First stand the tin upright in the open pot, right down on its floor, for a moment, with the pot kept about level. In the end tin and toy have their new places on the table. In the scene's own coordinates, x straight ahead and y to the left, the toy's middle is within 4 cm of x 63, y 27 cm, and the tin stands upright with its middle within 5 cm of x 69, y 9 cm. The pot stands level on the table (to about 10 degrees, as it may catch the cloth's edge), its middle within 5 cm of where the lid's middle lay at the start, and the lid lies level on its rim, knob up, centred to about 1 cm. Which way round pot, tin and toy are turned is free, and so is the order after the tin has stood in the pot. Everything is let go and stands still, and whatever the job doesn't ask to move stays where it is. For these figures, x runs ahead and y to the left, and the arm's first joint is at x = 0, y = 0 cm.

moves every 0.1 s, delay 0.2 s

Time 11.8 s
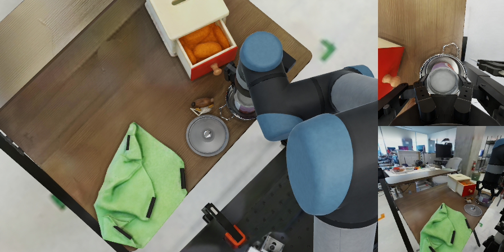C576 R532851351500600500575500434054

R500484500
R500482500
R499481501
R499483501
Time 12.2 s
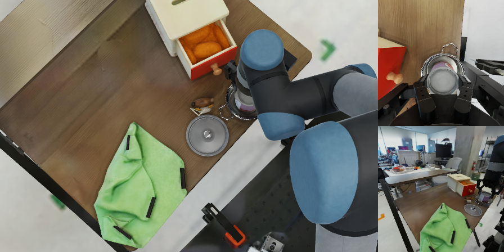C576 R533846350501600500575499434054

R499489501
R500495501
R500498501
R500498501
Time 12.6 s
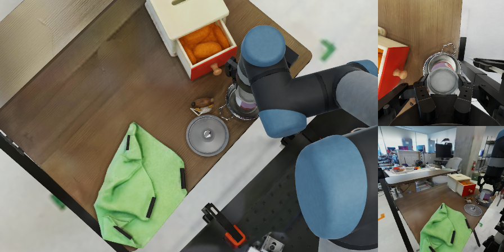C576 R532843351501600500575500434054

R499498501
R499498501
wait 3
R480492505500499500490
R436475510500497500490
R394458508500495500490
R400460499500495500490
R445479495
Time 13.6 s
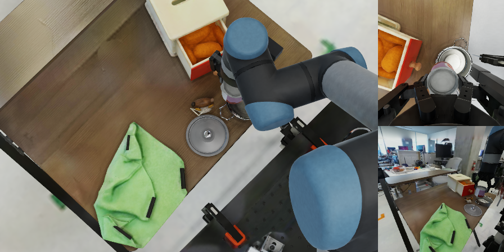C576 R508832354500600500578500437054

R486496497
R500503499
R500503499
R500502500
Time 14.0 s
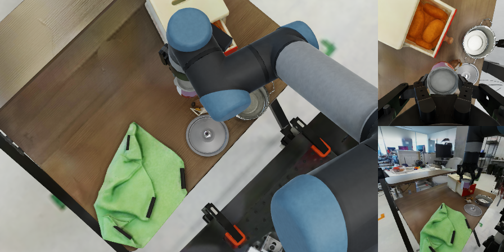C576 R499828353500600501579500438054

hold
R490505503
R464516510499499500490
R432531515499497500490
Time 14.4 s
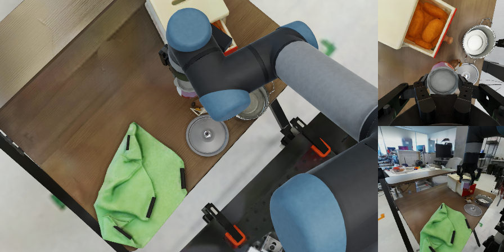C576 R497830354500600500579500438054

R411543514500496500490
R413546506500496500490
R438535500
R471518498
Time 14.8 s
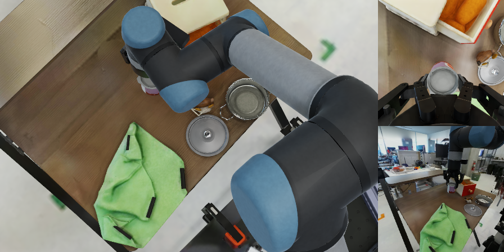C576 R468844358500600500581500442054

R492505499
hold
hold
hold
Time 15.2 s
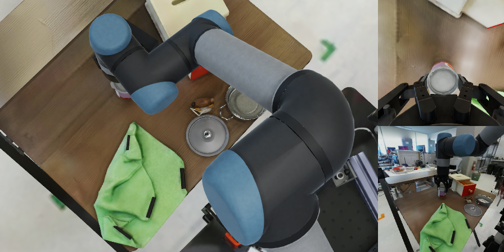C576 R464847358500600500582499442054

hold
R500505499
R500510499
R500512499
R500509499
R500506499
R500504499
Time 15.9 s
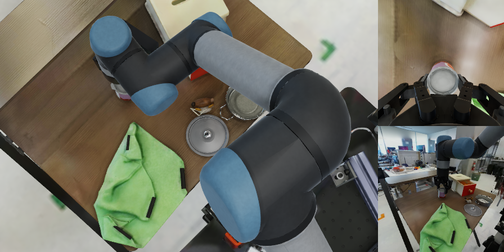C576 R463850358500600500582500442054

R500503499
R500501499500500500519
R500501500500500500519
R501501500500500500519
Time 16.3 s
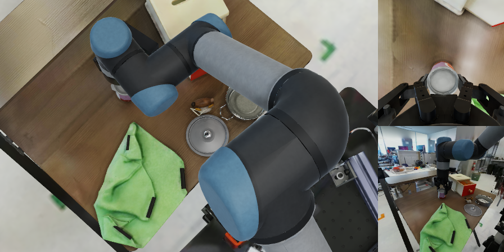C576 R463851358500600500582499442056

R501501500500500500514
R500496500
R500492500
R500487501
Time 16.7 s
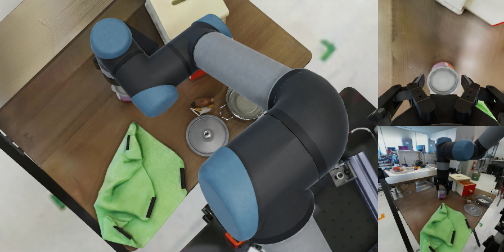C576 R464851358501600499582499442072

R500483501
R499480501
R499479501
R499483502
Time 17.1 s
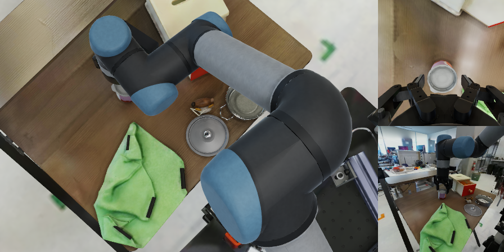C576 R464847357501600499582499442072

R499488502
R499493502
R499494502
R499495502
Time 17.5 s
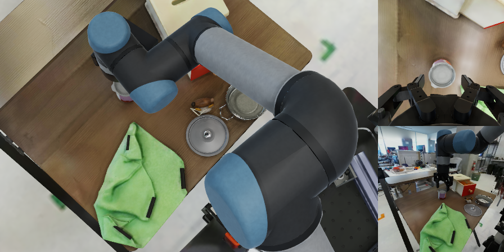C576 R464844357501600499582499442072

R500496501
R500498501
hold
hold
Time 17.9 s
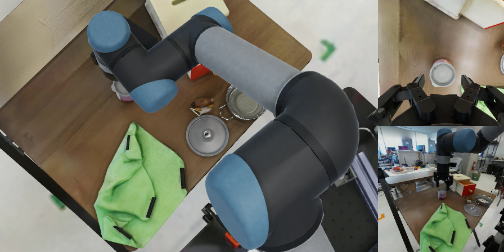C576 R464843358500600500582499442072

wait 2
R510499500500503500500
R536494499500510500500
R569489494500520500500
R592486486500527500500
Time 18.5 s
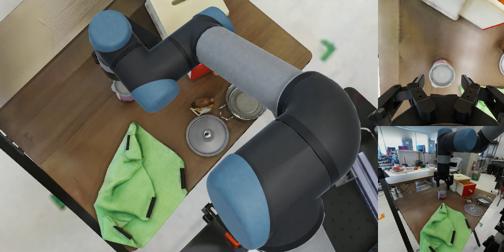C576 R468842358500600500579499439072

R596487477500530500500
R583490474501527500500
R556494479501518500500
R526498489500508500500
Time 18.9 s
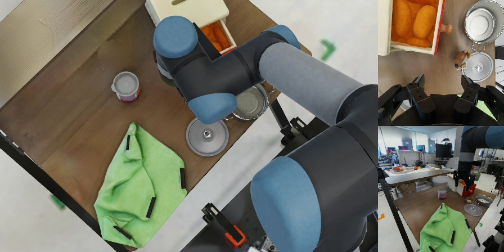C576 R503838349500600500551499414072

R506499497
hold
hold
hold
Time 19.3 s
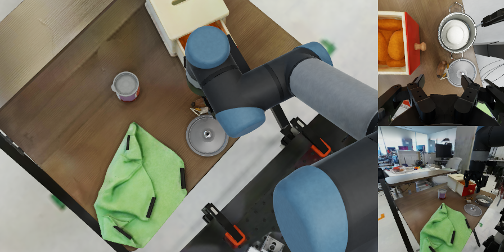C576 R507837347500600499547499412072

R500506500500500500475
R500512500500500500475
R501518500500500500476
R501519499500500500490
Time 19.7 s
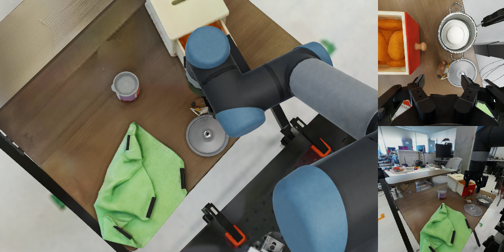C576 R507839348500600500547500412052

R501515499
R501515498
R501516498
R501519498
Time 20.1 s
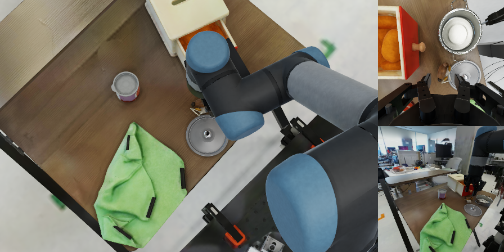C576 R507844348500600500547500412047

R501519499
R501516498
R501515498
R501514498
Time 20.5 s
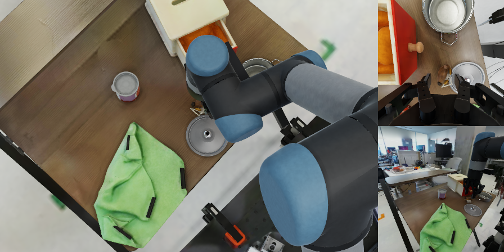C576 R507849348500600500547500412047

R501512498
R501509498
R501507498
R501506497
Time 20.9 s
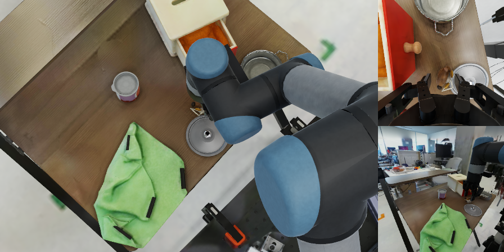C576 R507852348500600500547500412047

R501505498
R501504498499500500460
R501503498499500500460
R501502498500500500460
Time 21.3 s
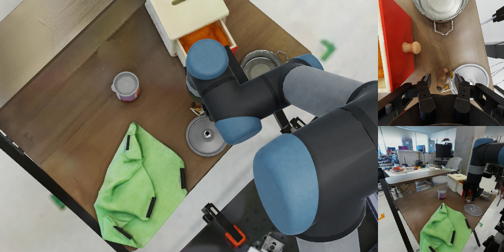C576 R507853348500600500547500412047

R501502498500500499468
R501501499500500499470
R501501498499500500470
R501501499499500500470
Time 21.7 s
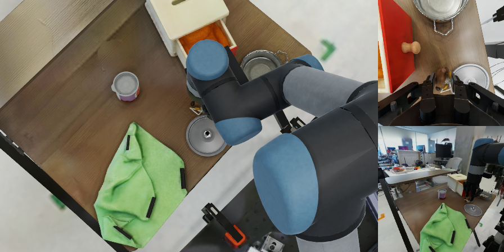C576 R507853348500600500547500412031

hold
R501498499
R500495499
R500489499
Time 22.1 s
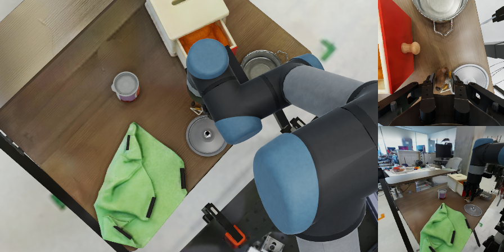C576 R508852348500600500547500412031

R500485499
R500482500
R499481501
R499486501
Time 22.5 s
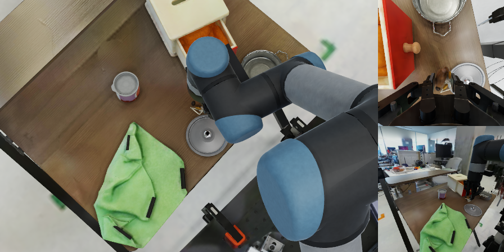C576 R508848347500600499547499412031

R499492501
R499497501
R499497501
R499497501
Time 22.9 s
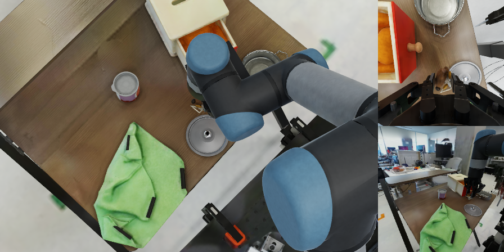C576 R508846347500600499547499412031

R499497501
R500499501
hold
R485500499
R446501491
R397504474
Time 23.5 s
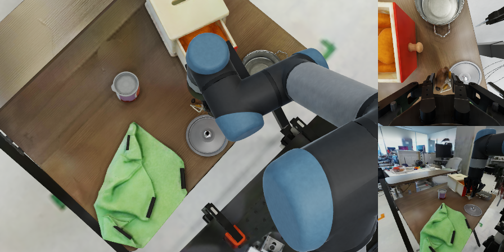C576 R504845347500600500547500412031

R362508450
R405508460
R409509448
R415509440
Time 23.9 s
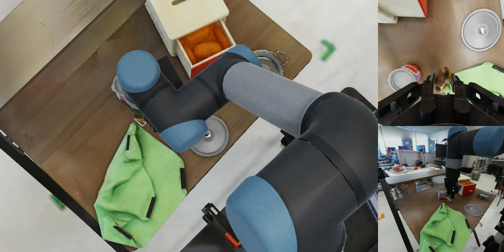C576 R464846334500600500547500412031

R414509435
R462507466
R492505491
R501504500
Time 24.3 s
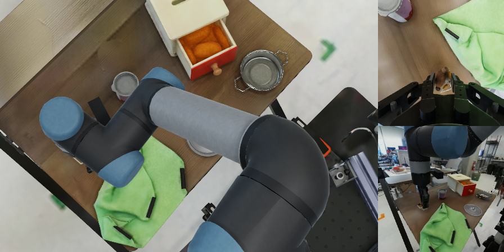C576 R441847317500600500547500412031

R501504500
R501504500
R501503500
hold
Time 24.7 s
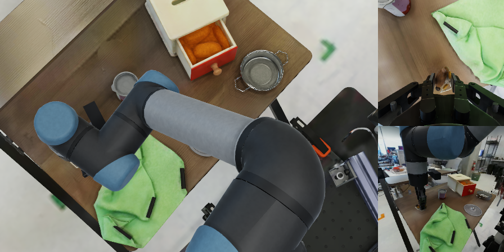C576 R441848317500600500547500412031

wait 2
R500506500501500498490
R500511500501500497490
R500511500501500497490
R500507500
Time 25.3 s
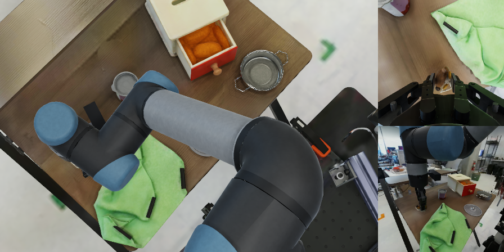C576 R441851317503600500547499412031

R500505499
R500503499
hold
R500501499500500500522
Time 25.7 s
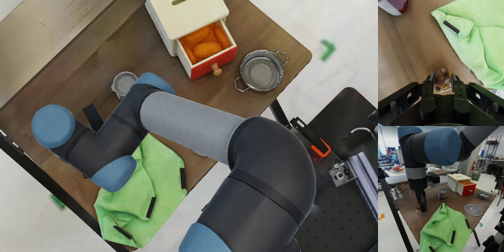C576 R441852317503600500547499412031

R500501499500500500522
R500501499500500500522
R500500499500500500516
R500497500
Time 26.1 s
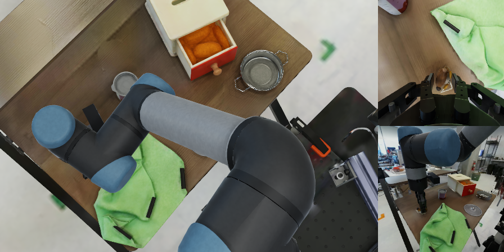C576 R441852317503600501547499412050

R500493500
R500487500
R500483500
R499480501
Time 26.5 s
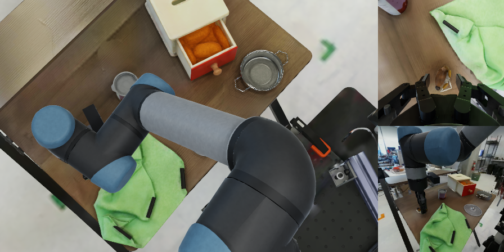C576 R441851317504600500547498412052

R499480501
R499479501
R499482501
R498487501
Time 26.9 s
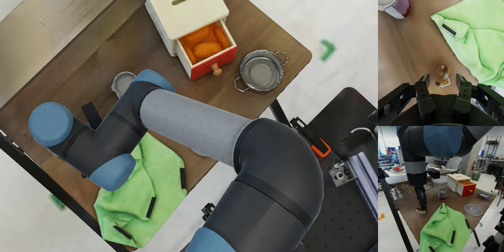C576 R441846317504600500547498412052

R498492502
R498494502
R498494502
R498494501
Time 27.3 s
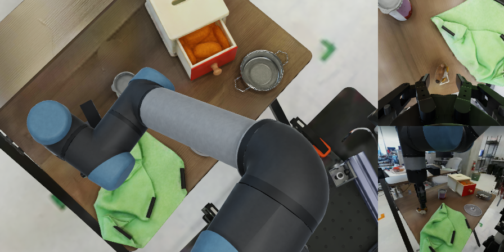C576 R441844317504600500547498412052

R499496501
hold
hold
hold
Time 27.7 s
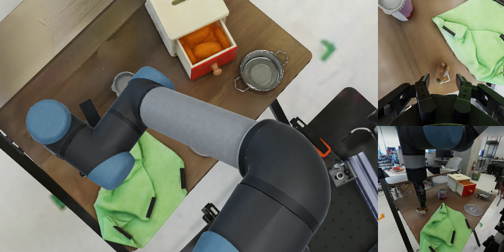C576 R441843317503600500547499412052

hold
R507501505
R528504516500499500500
R557508530499498500500
R584511537499496501500
R602512536499496502500
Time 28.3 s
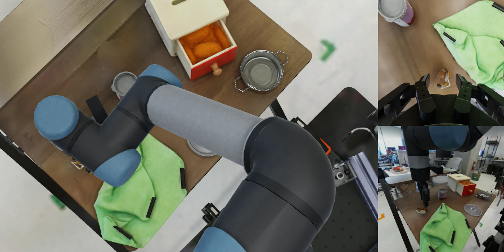C576 R450844322503600500548499412052

R611511527500495502500
R608509515500495501500
R597507504500495501500
R576505497500497501500
